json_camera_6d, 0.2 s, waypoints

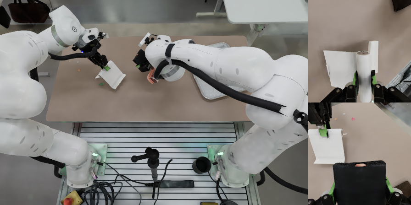R -67 -218 1006, -66 -2 75, 45 -81 37, 83. L -262 -184 1024, 42 58 70, 76 20 -62, 26. Camera 971, -1 -42 -91
{"right": {"position": [-0.067, -0.218, 1.006], "rotation": [-0.603, -0.581, -0.546, 0.449, -0.813, 0.370], "gripper": 0.083}, "left": {"position": [-0.262, -0.184, 1.024], "rotation": [0.497, -0.791, 0.357, 0.760, 0.199, -0.618], "gripper": 0.026}}

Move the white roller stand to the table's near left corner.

{"right": {"position": [-0.086, -0.215, 1.007], "rotation": [-0.611, -0.579, -0.540, 0.443, -0.816, 0.373], "gripper": 0.043}, "left": {"position": [-0.291, -0.165, 1.015], "rotation": [0.499, -0.790, 0.357, 0.759, 0.200, -0.619], "gripper": 0.000}}
